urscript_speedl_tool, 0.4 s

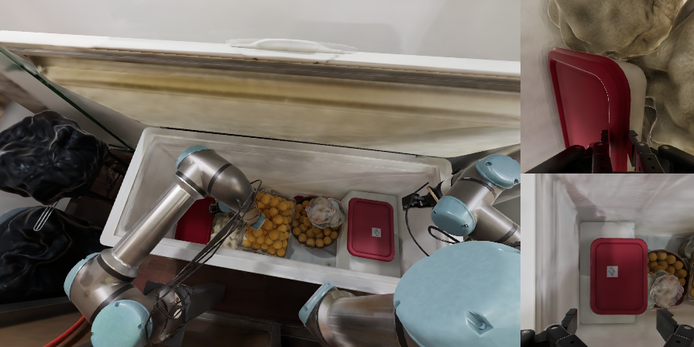R 470 796 178, -2 100 -4, -99 -1 17, 88. L -360 1292 293, -73 65 -21, 67 74 -2, 24. Camera 1456, -6 92 38, 100 7 0

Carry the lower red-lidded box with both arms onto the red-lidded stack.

speedl(in_tool([0.000, 0.000, 0.000, 0.00, 0.00, 0.00]), a=5) # right
rq_move(0) # right
speedl(in_tool([-0.009, -0.036, -0.031, -0.13, -0.02, 0.06]), a=5) # left
rq_move(255) # left
